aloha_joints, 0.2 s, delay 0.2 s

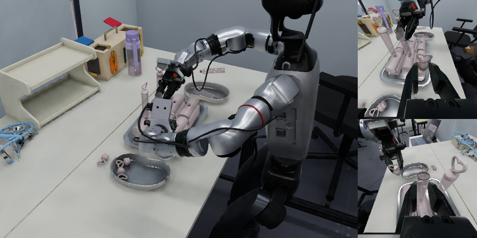R joints -91 -33 88 30 84 8 39, 342 84 147, 9 92 -38, 98 -14 -11, 20. L joints -48 79 -63 23 -73 -21 -75, 275 162 133, 15 -94 -32, -99 -16 1, 20. Camera -73 907 735, 32 -75 -58, -92 -40 0
[-0.842, 1.378, -1.095, 0.402, -1.277, -0.370, -1.304, 0.25, -1.584, -0.579, 1.529, 0.525, 1.463, 0.134, 0.674, 0.24]

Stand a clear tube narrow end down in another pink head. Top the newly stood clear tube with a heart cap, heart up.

[-0.842, 1.378, -1.095, 0.402, -1.277, -0.370, -1.304, 0.11, -1.572, -0.557, 1.534, 0.557, 1.455, 0.119, 0.684, 0.10]
